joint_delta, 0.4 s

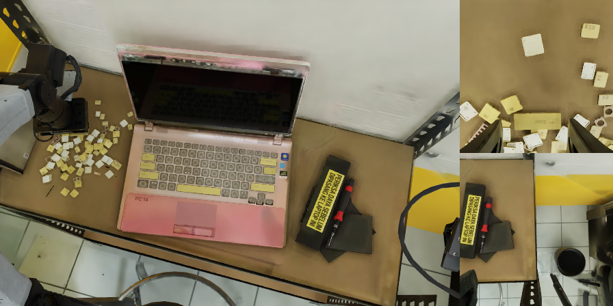R joints -12 78 99 -83 -5 -12, 280 -356 311, 47 -2 -88, 0 -100 2, 98. L joints 10 111 75 -45 -2 -9, 379 383 34, 15 7 -99, 33 -94 -2, 48. Camera 123 -36 895, 31 8 -95, 25 -97 0

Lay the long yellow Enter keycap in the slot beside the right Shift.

R500500500500500500501 L500527495518504495501
